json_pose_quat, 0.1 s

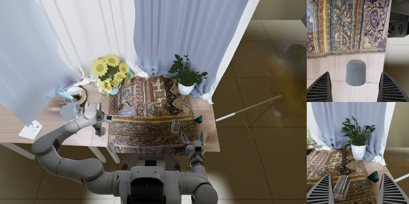R 358 -273 232, 93 -3 -36, -3 -100 1, 119. L 451 362 107, 7 12 -99, -100 2 -7, 119. Camera -129 -27 1365, 54 0 -84, 0 -100 0
{"right": {"position": [0.358, -0.273, 0.232], "rotation": [0.012, 0.823, -0.011, 0.568], "gripper": 0.119}, "left": {"position": [0.451, 0.362, 0.107], "rotation": [0.068, -0.700, 0.711, 0.016], "gripper": 0.119}}

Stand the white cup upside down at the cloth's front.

{"left": {"position": [0.450, 0.367, 0.102], "rotation": [0.073, -0.696, 0.714, 0.030], "gripper": 0.120}}
